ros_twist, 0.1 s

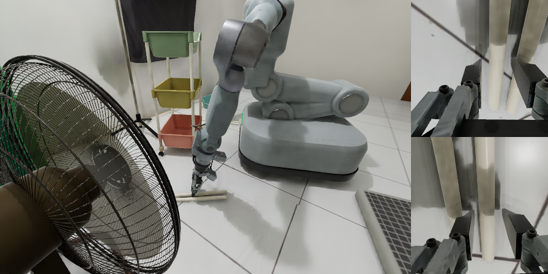R 218 -382 20, 14 -3 -99, 22 98 0, 30. L 241 463 19, 24 7 -97, -29 96 0, 31. Camera 76 1033 657, 16 -85 -50, -98 -19 0

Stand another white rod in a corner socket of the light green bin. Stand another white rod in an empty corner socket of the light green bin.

right_twist: {linear: {x: 0.000, y: 0.000, z: -0.008}, angular: {x: 0.00, y: 0.00, z: 0.00}}
right_gripper: {position: 0.026}
left_twist: {linear: {x: -0.001, y: 0.000, z: -0.013}, angular: {x: 0.00, y: 0.00, z: 0.00}}
left_gripper: {position: 0.030}
